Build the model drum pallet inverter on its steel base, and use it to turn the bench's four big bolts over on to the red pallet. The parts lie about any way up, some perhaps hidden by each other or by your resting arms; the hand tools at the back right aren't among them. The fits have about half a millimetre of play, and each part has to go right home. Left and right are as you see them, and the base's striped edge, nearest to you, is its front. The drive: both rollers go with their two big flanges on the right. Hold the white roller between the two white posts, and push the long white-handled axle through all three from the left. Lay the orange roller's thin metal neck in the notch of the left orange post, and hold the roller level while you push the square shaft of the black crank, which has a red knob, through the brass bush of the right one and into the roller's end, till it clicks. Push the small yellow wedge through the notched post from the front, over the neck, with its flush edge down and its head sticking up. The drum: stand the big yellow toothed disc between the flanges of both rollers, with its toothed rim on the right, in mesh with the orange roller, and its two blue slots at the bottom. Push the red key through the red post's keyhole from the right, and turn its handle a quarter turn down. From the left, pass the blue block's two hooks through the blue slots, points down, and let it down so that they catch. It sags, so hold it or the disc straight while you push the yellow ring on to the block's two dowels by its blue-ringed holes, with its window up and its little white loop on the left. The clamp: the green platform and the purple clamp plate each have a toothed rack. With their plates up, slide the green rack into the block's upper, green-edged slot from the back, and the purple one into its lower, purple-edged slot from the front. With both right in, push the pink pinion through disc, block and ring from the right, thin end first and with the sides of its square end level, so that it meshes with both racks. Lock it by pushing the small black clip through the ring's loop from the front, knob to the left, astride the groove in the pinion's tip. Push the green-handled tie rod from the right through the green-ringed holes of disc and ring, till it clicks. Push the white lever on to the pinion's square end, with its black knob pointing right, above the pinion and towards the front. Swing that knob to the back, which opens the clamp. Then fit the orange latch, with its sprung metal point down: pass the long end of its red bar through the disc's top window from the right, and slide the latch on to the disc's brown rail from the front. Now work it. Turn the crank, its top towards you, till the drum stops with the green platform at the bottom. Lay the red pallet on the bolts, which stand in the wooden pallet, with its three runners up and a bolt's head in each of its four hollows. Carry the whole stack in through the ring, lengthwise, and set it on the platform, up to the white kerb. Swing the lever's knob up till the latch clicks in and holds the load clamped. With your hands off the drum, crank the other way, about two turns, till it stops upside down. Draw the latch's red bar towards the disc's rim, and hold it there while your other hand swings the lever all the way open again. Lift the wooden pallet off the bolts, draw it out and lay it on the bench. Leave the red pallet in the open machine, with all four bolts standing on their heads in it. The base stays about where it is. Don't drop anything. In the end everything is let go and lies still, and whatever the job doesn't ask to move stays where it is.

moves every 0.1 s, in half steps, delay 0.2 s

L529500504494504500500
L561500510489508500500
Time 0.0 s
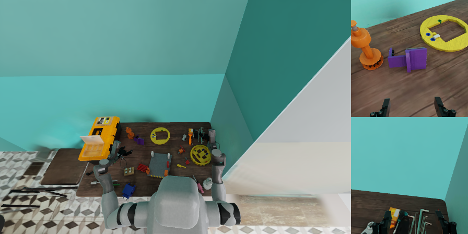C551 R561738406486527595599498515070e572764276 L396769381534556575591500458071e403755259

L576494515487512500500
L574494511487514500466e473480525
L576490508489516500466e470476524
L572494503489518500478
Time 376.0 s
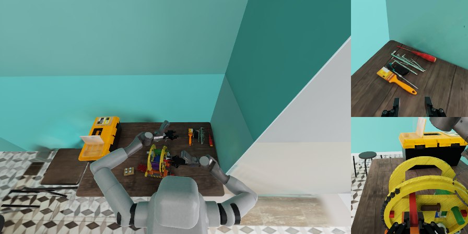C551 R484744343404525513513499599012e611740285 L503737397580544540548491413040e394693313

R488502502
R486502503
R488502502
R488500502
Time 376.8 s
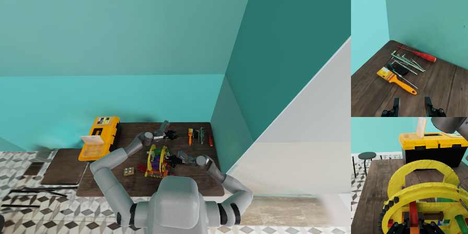C551 R479743343404525513513499599012e607742288 L503737397580544540548491413040e394693313

R496502501
hold
hold
hold
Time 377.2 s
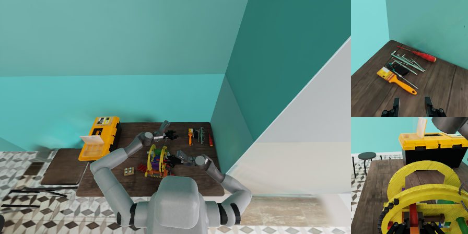C551 R478744343404525513513499599012e606743289 L503737397580544540548491413040e394693313

hold
R500500500501500497490
hold
R499498503
R500498504
R500498506
R500498506
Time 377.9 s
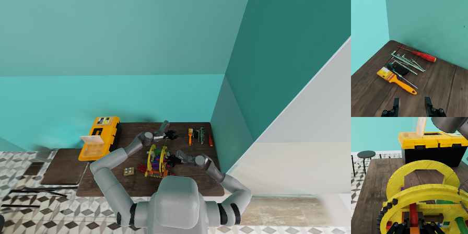C551 R478744344404526513513499599012e606742289 L503737397580544540548491413040e394693313

R500498506
R500500506
R502500506
R502498506
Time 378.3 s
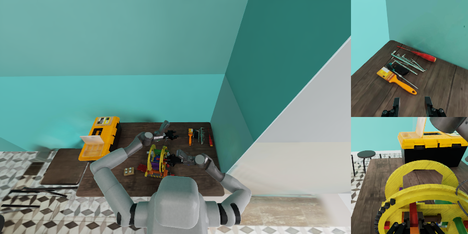C551 R478744345404526513513499599012e606742290 L503737397580544540548491413040e394693313

R500498506
R500498506500502500490
R501498508
R503498508
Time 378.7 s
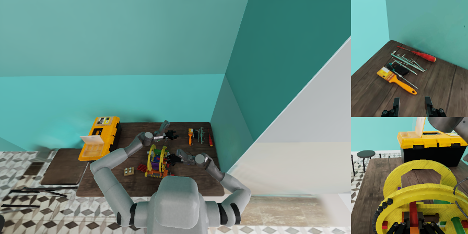C551 R478744346404527513513499599012e606742291 L503737397580544540548491413040e394693313

R503498509
R503498509
R503498509
R503498508
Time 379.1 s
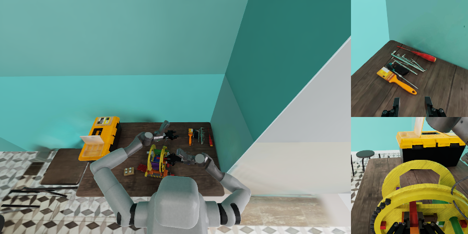C551 R479744347405527514514499599012e605742291 L503737397580544540548491413040e394693313

R503498508
R503498508
R503498509
R503498509500502500490
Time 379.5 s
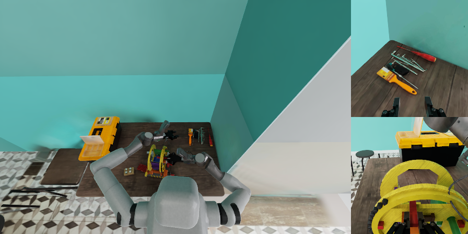C551 R479744348405527514514499599012e605742291 L503737397580544540548491413040e394693313

R503498509
R501498508
R502498510
R503498509
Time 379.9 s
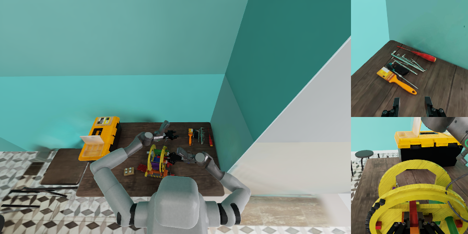C551 R479744349405527514514499599012e605742292 L503737397580544540548491413040e394693313

R504498511
R504498516
R504498518
R503498514
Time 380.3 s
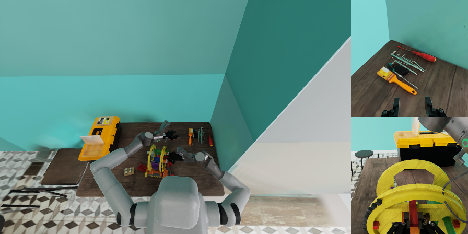C551 R479744351405527514514499599012e605742292 L503737397580544540548491413040e394693313

R503498514
R503498514
R504498511
R503498509
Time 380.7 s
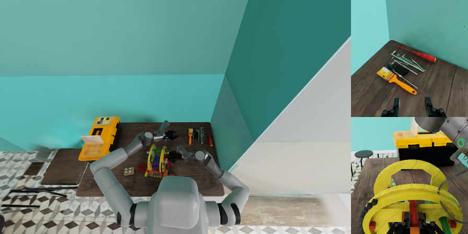C551 R479744352405527514514499599012e604742293 L503737397580544540548491413040e394693313

R503498509
R502498512
R502498512
R503498509
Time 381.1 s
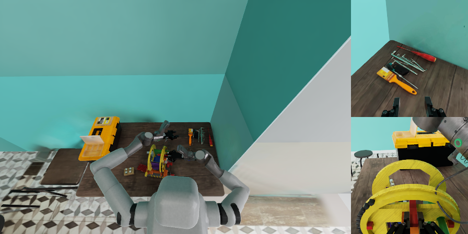C551 R480744354405527514514499599012e604742294 L503737397580544540548491413040e394693313

R504498511
R504498511
R503498514
R505498513
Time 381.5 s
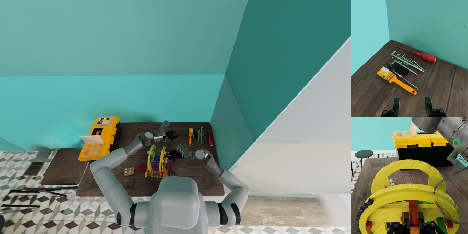C551 R480744354405527513513500599012e604742294 L503737397580544540548491413040e394693313

R504500511
R504500511
R504500511
R506500511
R500500500500500500490
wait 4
R501500504500500500516
R501500502500500500516
R501500502500500500512
